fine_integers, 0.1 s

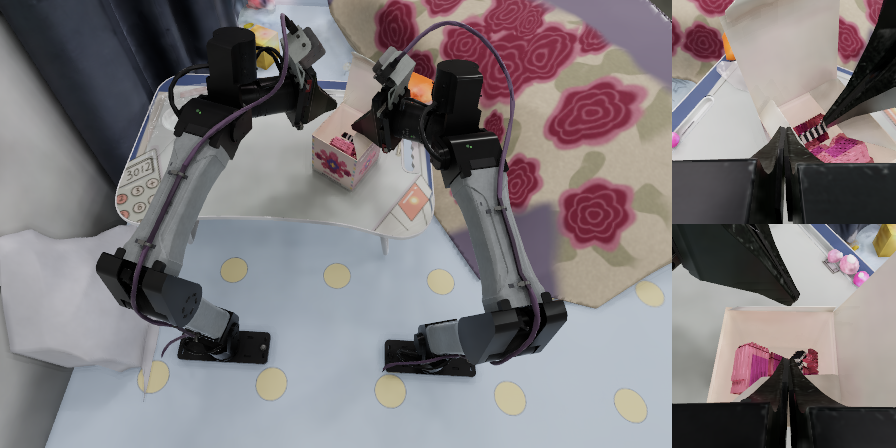R 332 -36 115, 48 84 -25, 87 -49 1, 0. L 357 15 141, 49 -85 -20, -87 -50 -3, 0. Camera -171 -14 638, 49 1 -87, 5 -100 2
33181,-3646,11482,-18013,-10634,-14094,0,35707,1518,14054,17638,-10517,14604,0

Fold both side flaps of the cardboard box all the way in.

32906,-3929,10988,-18307,-10507,-13831,0,35568,1082,12283,17876,-10708,13923,0
